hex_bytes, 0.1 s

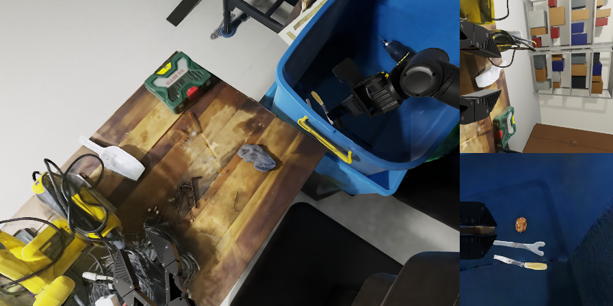R 351 844 409, -16 97 19, 77 0 63, 12. L -168 519 -11, -54 26 80, 82 -1 57, 52. Camera 764, 0 95 30, 100 0 0

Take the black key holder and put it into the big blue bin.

7AB7F89477F27B582AFFF800800800800800800859
